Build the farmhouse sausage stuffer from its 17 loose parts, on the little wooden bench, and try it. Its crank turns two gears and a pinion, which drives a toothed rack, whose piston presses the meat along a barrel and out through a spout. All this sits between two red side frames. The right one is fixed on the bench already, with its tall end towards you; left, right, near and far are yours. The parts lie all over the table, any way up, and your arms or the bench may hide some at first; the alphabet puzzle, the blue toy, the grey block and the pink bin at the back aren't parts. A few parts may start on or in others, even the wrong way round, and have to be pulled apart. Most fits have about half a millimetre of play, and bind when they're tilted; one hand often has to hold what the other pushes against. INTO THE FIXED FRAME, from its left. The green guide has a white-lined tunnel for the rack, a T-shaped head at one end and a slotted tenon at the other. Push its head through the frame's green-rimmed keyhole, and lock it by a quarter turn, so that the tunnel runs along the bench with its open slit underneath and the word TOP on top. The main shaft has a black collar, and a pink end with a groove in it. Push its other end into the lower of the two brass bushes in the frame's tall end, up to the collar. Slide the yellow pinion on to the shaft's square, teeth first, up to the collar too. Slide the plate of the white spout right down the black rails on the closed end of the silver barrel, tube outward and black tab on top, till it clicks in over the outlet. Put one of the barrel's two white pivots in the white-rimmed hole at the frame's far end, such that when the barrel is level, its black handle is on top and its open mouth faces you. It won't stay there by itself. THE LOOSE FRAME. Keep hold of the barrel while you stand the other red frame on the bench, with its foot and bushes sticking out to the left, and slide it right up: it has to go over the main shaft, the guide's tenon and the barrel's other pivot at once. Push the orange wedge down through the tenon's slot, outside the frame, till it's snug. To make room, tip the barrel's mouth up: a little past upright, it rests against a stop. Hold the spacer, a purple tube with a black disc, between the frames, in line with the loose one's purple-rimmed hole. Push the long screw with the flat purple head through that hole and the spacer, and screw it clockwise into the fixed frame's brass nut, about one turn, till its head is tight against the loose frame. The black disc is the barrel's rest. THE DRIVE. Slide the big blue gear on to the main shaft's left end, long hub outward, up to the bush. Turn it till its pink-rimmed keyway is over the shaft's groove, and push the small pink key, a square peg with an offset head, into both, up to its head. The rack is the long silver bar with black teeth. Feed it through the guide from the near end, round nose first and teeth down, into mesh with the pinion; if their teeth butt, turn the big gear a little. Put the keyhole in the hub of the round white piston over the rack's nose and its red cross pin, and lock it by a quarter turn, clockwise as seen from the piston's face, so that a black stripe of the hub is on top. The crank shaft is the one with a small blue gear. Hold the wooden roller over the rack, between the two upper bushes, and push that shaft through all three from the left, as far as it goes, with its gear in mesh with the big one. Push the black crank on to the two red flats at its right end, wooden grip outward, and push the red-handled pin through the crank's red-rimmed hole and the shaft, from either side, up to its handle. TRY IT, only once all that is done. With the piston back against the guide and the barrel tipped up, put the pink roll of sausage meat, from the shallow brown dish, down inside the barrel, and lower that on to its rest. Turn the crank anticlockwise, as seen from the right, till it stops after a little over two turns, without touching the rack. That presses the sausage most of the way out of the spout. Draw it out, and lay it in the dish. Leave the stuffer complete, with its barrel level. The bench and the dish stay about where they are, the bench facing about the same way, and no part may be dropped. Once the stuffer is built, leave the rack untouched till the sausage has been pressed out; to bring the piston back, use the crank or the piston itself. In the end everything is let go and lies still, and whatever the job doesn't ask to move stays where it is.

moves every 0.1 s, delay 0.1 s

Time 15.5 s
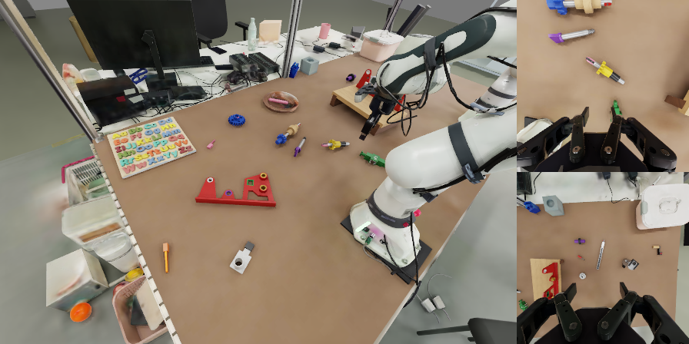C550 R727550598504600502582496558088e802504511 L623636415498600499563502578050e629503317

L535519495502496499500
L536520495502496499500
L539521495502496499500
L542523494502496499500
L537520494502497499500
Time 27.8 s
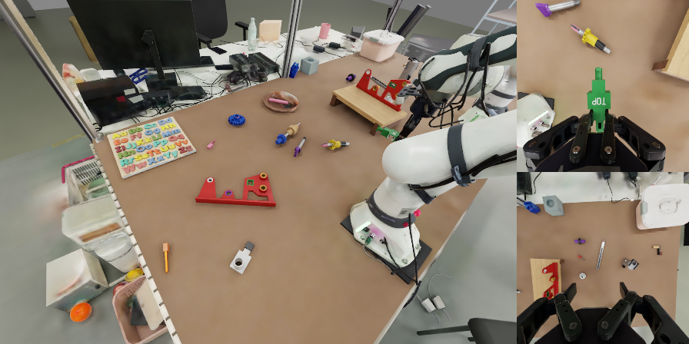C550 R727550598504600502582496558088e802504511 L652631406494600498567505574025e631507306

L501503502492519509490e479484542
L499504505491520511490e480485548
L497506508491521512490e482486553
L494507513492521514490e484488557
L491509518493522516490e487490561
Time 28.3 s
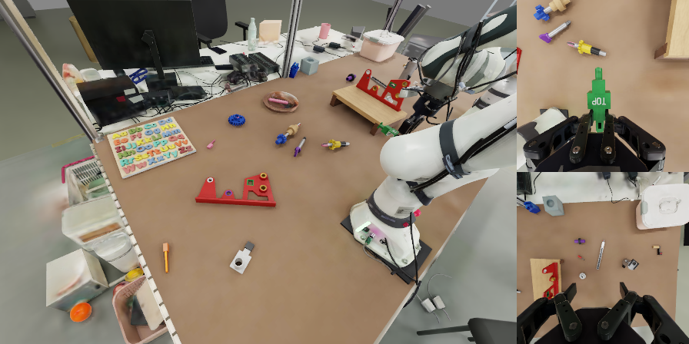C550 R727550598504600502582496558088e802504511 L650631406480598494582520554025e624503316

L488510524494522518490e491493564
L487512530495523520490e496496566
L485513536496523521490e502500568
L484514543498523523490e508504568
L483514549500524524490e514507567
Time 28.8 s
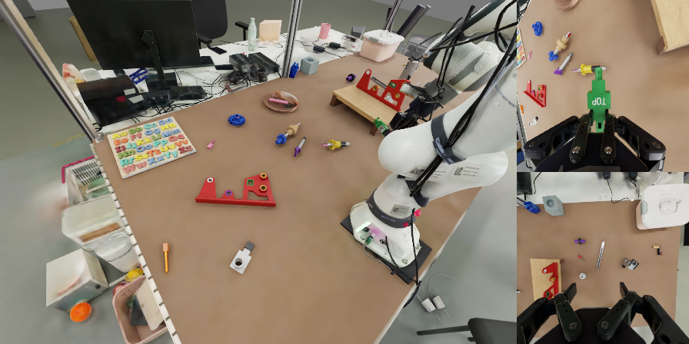C550 R727550598504600502582496558088e802504511 L642632414457590498587542524025e621501333

L484514555501524526490e520511565
L486513560503525527490e525515562
L490511565505525527490e530518559
L494509569507525527490e534521555
L499506572508526528490e538524549
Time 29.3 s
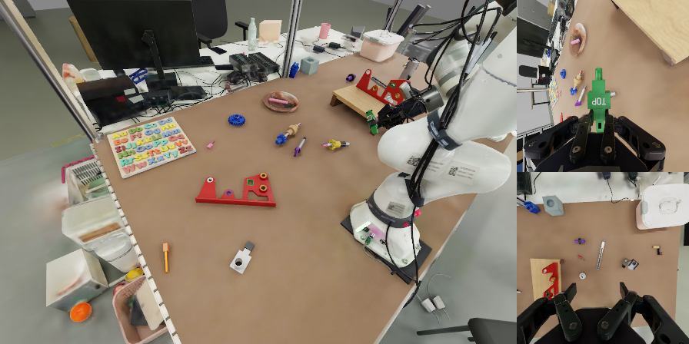C550 R727550598504600502582496558088e802504511 L634635433433572519573568498025e626504352

L504502574509526528490e542526544
L510499574511526527490e544528539
L516497572512526526490e545529533
L522494569512526525490e545530528
L528493565512525524490e544530524
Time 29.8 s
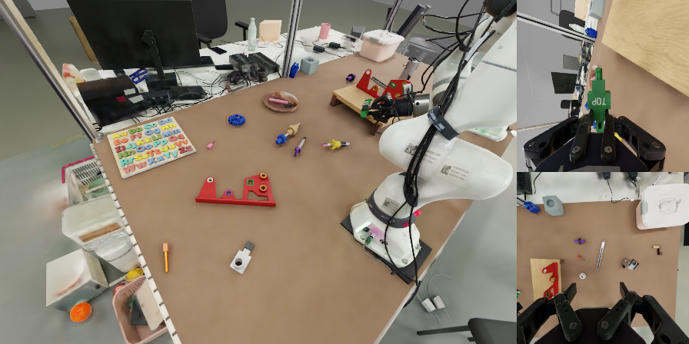C550 R727550598504600502582496558088e802504511 L633632458425544549543589487025e638511364

L533491561513524523490e543530520
L537491555513523521490e541529516
L539492549512522519490e538528513
L539494542510521517490e535526510
L537496535509518514490e531524507
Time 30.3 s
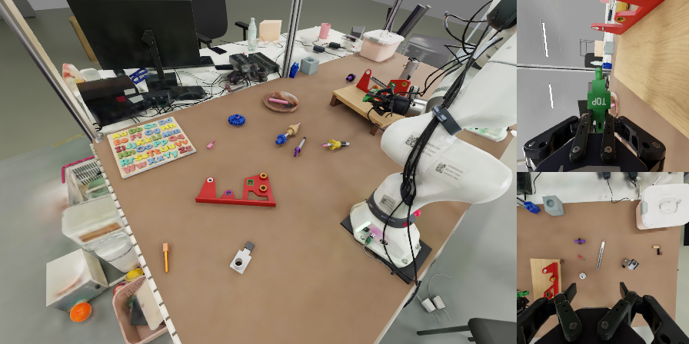C550 R727550598504600502582496558088e802504511 L643625478434516574514599492025e650519369

L532498528508516512490e526521505
L527500522507513509490e522518504
L521503515505510506490e517515504
L515506509503507503490e512511503
L511508506502505502490
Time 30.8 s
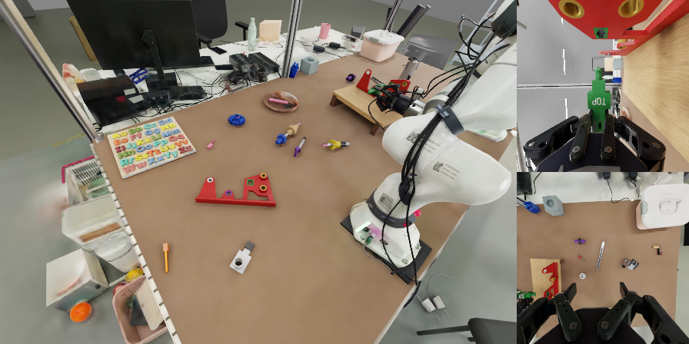C550 R727550598504600502582496558088e802504511 L652622487445502583501600498025e656523370

L508508504502504501490
L507508503502504501490
L507509503501504501490
L508509503501504500490
L508510502501504500490
L508510502501504500490
L508510502501504500490
L508510502501504500490
L507510502501504500490
L506510502
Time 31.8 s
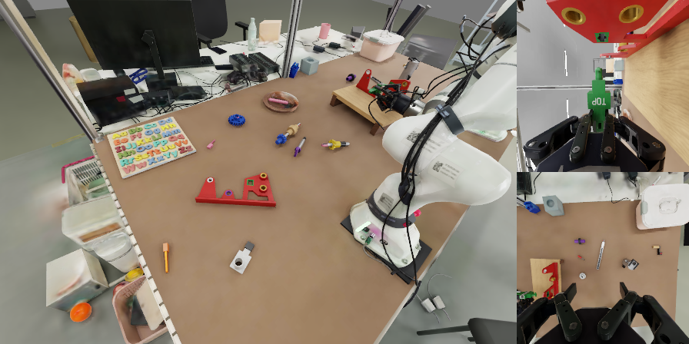C550 R727550598504600502582496558088e802504511 L653622487446501584500600499025e657524370

L504508501
L503505502
L502503502
L502502502
L502502502
L502503501
L502503501
L502503501
L502503501
L501503501
L501503501
L501503501
L506503503
L510503506
L509503505
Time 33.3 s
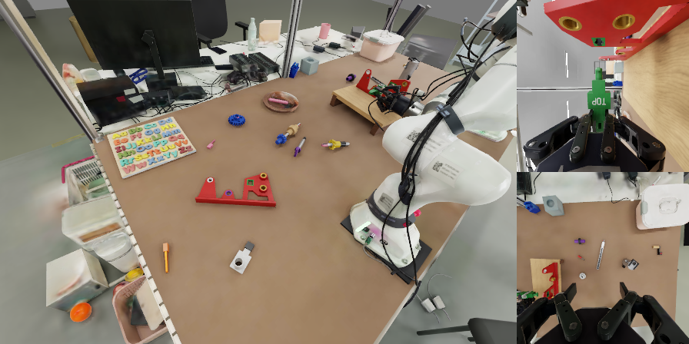C550 R727550598504600502582496558088e802504511 L654623488448500585500600500025e658525370

L510504506
L509504506
L509505506
L510505506
L510505505
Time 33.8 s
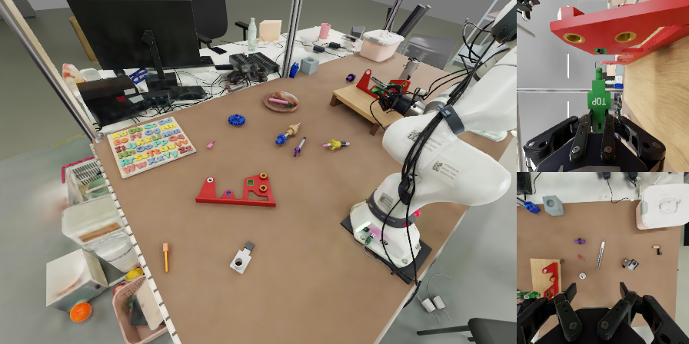C550 R727550598504600502582496558088e802504511 L658622490449499586500600502025e659526371

L510505505497499501490
L508506504497498501490
L505506502497498501490
L503507500496498501490
L501506498496498501490
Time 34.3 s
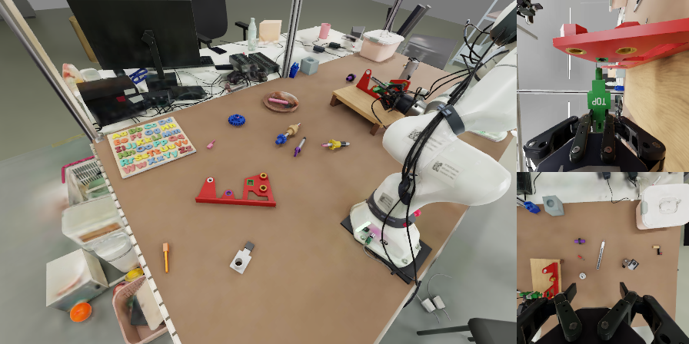C550 R727550598504600502582496558088e802504511 L660622492449498586500600503025e661528371

L500506498496498501490
L500506498496498500490
L500506498496498500490
L500506498496498500490
L500506498496498500490
L500506498496498500490
L500505498496498500490
L500504498497498500490
L499503499
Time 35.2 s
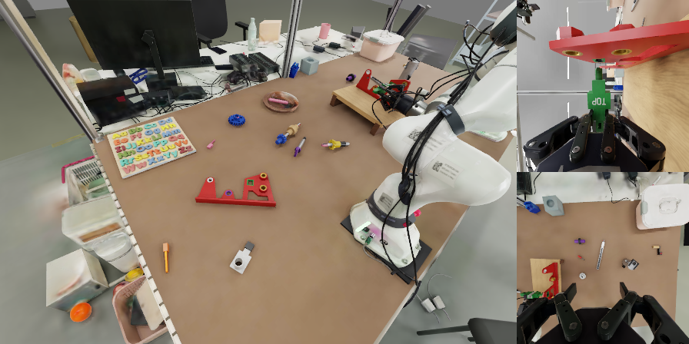C550 R727550598504600502582496558088e802504511 L661623492449499586499600501025e661528371

L498502500
L498502500
L498502500
L498502500
L498501501
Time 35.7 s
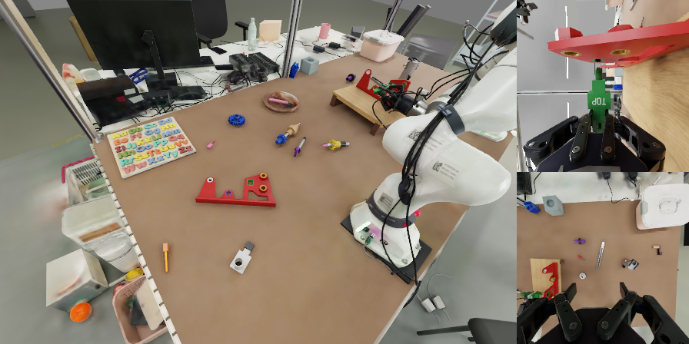C550 R727550598504600502582496558088e802504511 L661624491448500585499600500025e661528371

L499501501
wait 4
L501500501
L503499502
L504499503
L506499504
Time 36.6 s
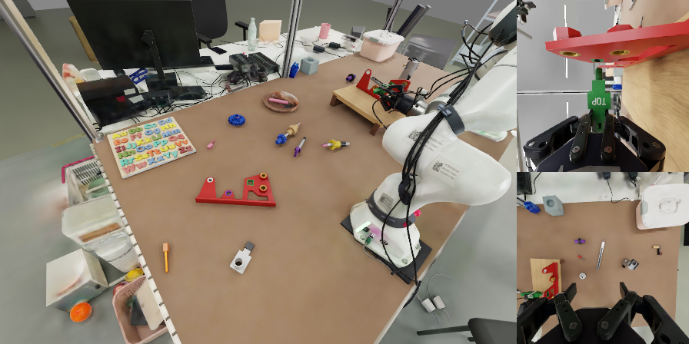C550 R727550598504600502582496558088e802504511 L661624492448500585499600499025e661528372

L506500505
L506500505
L504501504
L502501503
L501501501
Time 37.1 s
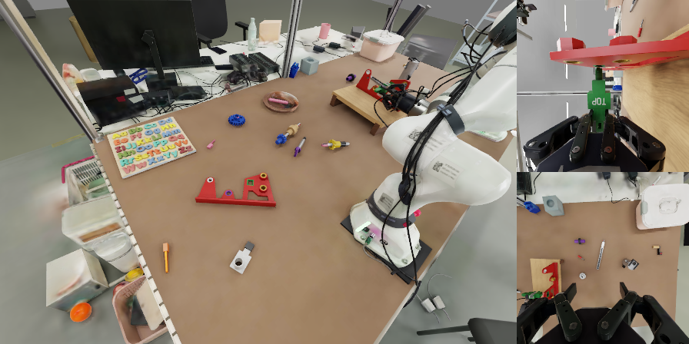C550 R727550598504600502582496558088e802504511 L663623493448500585500600499025e661529372

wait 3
L501500501
L502500502
L503500502
L503501502
L503501502
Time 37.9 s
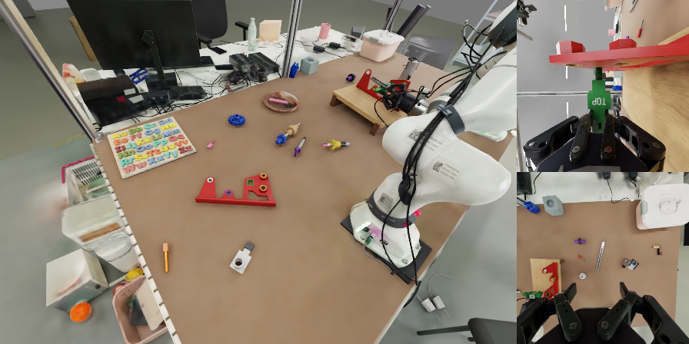C550 R727550598504600502582496558088e802504511 L664623494448500585499600499025e662529372

L503501503
L504500503
L505500503
L505500503
L505501503
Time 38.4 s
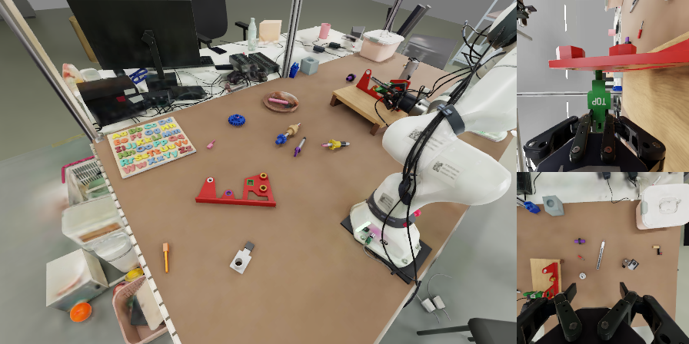C550 R727550598504600502582496558088e802504511 L665623495448500585499600499025e662530373

L504501502
L503501501
hold
hold
hold
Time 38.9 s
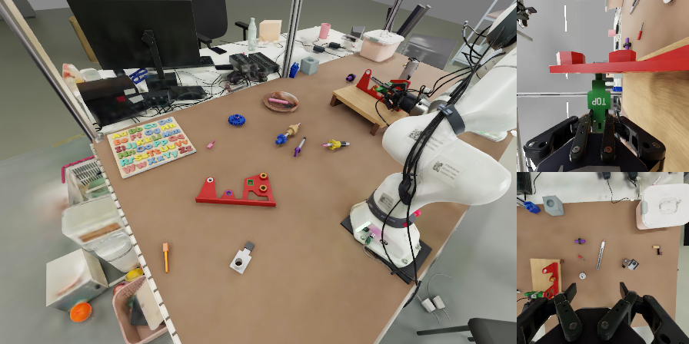C550 R727550598504600502582496558088e802504511 L666623495448500585499600499025e662531373

hold
L503500501
L505500502
L507500503
L508501504
L507501504
L507500504
L505500503
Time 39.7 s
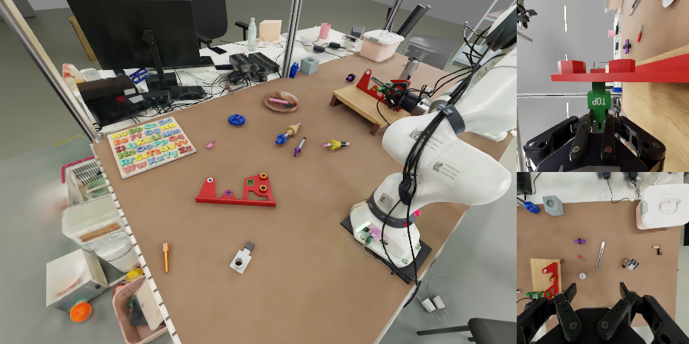C550 R727550598504600502582496558088e802504511 L668623496448500585499600499025e663532373

L503500502
L502500501
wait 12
L501501501494500495490
L501501500487500491490
L501501500480501487490
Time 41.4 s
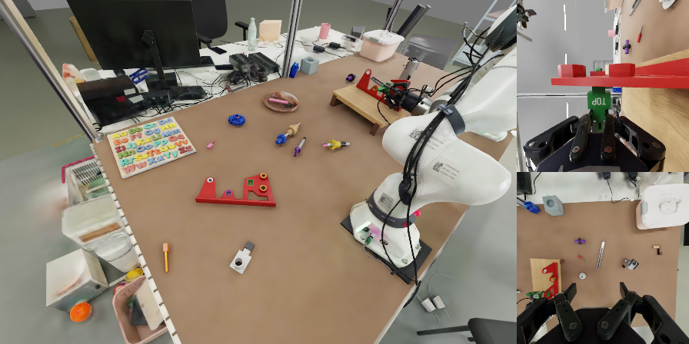C550 R727550598504600502582496558088e802504511 L668624497447502585501600498025e662531374

L501501500476502485490
L502501499474503483490
L502501497474503482490
L502501496475503482490
L501500495476503482490
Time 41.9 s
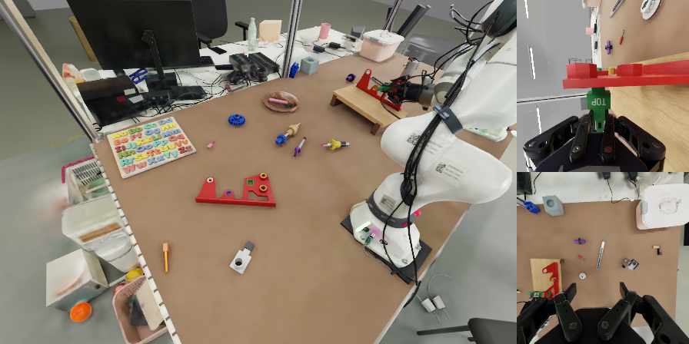C550 R727550598504600502582496558088e802504511 L669624498448534578517594470025e652523373

L501500495476503483490
L501500495477502483490
L501499495477502483490
L501499495478502484490
L501499495478501484490
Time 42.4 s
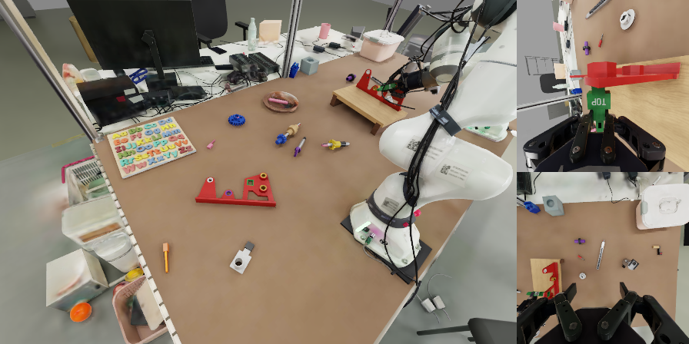C550 R727550598504600502582496558088e802504511 L669625497459566563533575442025e642517373

L500499496478501484490
L500499496478501484490
L500499496478500484490
L500498496479500485490
L500498496478499486490
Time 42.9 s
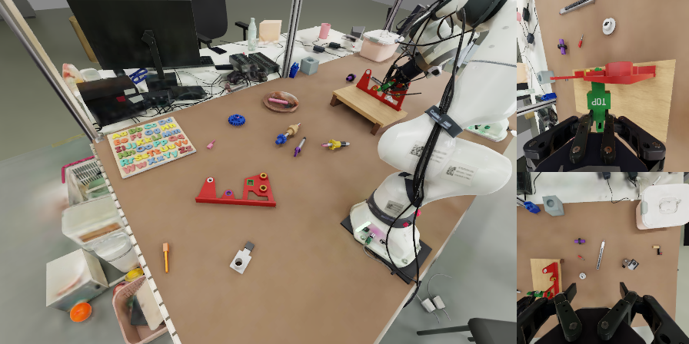C550 R727550598504600502582496558088e802504511 L669625497476589539544546423025e635517377

L500499496477498487490
L499499496477498487490
L499500496476498487490
L499500495476498487490
L498500496482498491490
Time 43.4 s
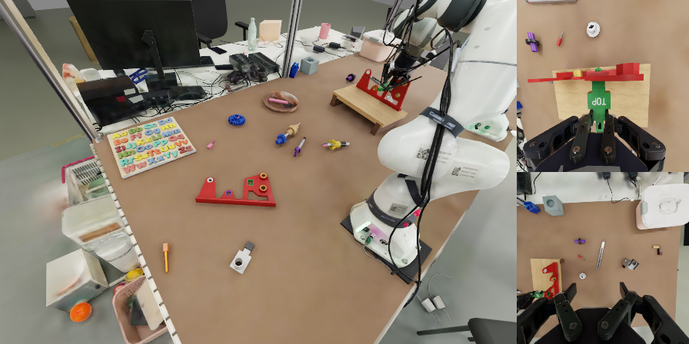C550 R727550598504600502582496558088e802504511 L670625496493599512549514414025e631520383

L498500496489498495490
L498499496494498499490
L498499496496497500490
L498499496497497501490
L498499496498497501490
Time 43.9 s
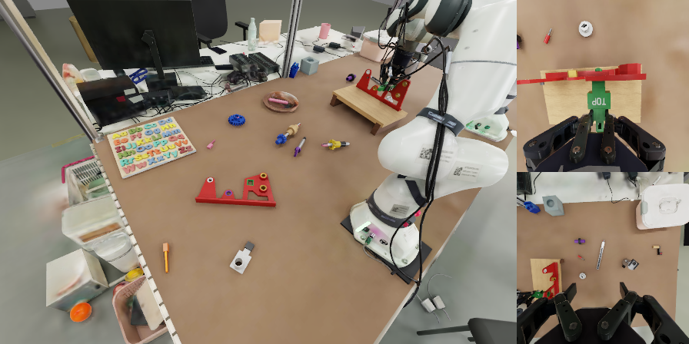C550 R727550598504600502582496558088e802504511 L670625496500600501549501413025e629524388

L498499496498497501490
L498499496498497501490
L498499496498497501490
L498499496498497501490
L498499496498497501490
L498499496498498501490
L498499496
L498500497
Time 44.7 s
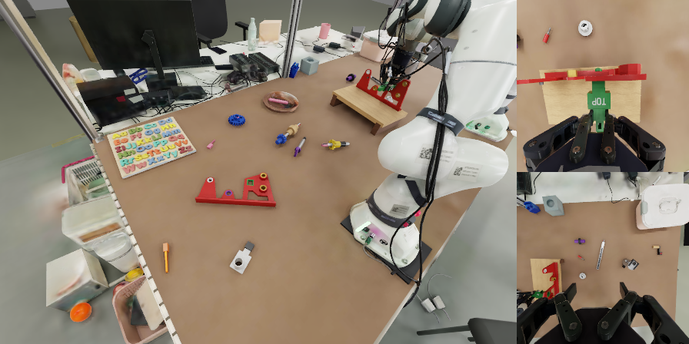C550 R727550598504600502582496558088e802504511 L670625496499600500549501413025e629524388

L498500497
L498500497
L498500497
L498500497
L498500497
L498500497
L498500497
L498500497
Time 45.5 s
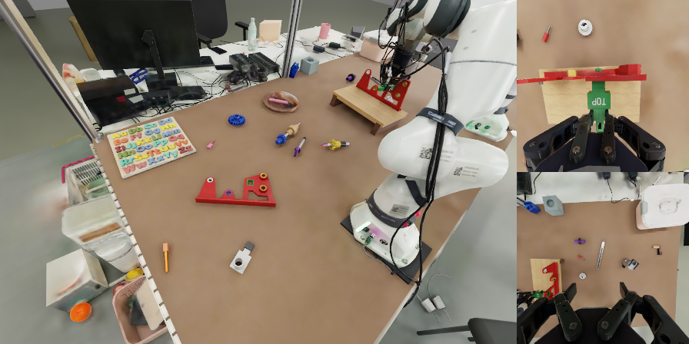C550 R727550598504600502582496558088e802504511 L670625496499600500550500413025e629524388

L498500497
L498500497
L498500498
L497500498
L497500498
L497500498
L497500498
L497500498
L498500498
L498500498
L498500498
L498500498
L498500498
